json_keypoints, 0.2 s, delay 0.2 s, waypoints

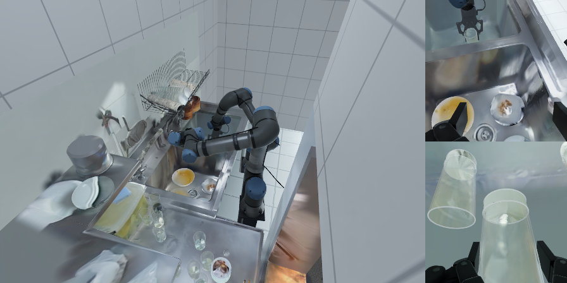R 361 -579 183, 19 69 -70, -96 27 1, 62. L 401 -78 609, -25 -63 -74, -93 38 -1, 87. Camera 145 985 1604, 10 -75 -66, -99 -13 0
{"right": {"points": [338.3, -661.0, 267.1, 400.2, -589.9, 182.4, 321.5, -567.6, 183.1]}, "left": {"points": [431.3, -2.5, 697.1, 351.5, -57.2, 608.2, 450.8, -97.9, 608.9]}}

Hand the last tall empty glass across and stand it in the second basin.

{"right": {"points": [322.4, -660.4, 178.1, 355.8, -578.6, 94.3, 315.3, -572.3, 94.4]}, "left": {"points": [430.3, -3.0, 696.4, 351.1, -57.7, 606.8, 450.7, -98.5, 608.3]}}
